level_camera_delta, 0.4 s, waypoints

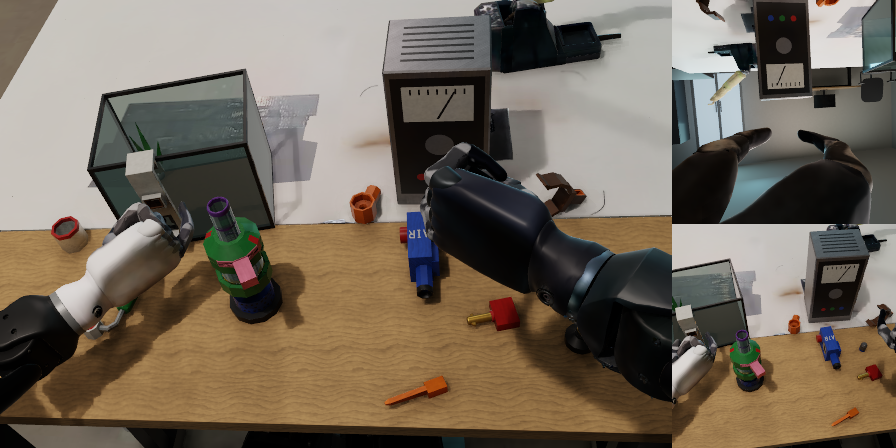R 48 449 416, -3 36 93, -100 -6 -1, 24, tips -19 77 180, -21 127 189, -26 87 129, -44 91 126, -64 96 121. L -312 612 555, -9 15 98, 100 -1 9, 53, tips 10 87 159, 9 165 163, 19 114 109, 37 109 105, 54 114 103. Camera 710, -11 76 64, 99 14 0

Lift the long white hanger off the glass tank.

R500500500500500500504t500501500i500500500 L501506511500501501497t500500500i500500500r500500500
